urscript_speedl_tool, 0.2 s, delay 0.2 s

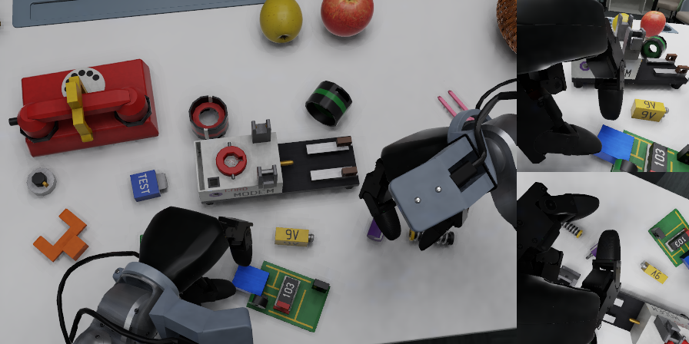R 161 659 165, 5 72 -69, -77 46 43, 25, tips 4 67 127, 3 99 122, -41 42 60. L -27 731 140, 41 91 -9, -52 15 -84, 22, tips 6 -69 118, 2 -104 124, -40 -49 61. Camera 776, 0 94 34, 100 0 0

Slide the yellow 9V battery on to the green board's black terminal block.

speedl(in_tool([0.000, 0.000, 0.000, 0.00, 0.00, 0.00]), a=5) # right
rq_move(172) # right
set_thumb([0.000, 0.000, 0.000]) # right
set_index([0.000, 0.000, 0.000]) # right
set_middle([0.000, 0.000, 0.000]) # right
speedl(in_tool([-0.001, 0.001, -0.001, -0.01, -0.01, 0.01]), a=5) # left
rq_move(180) # left
set_thumb([0.000, 0.000, 0.000]) # left
set_index([0.000, 0.000, 0.000]) # left
set_middle([0.000, 0.000, 0.000]) # left
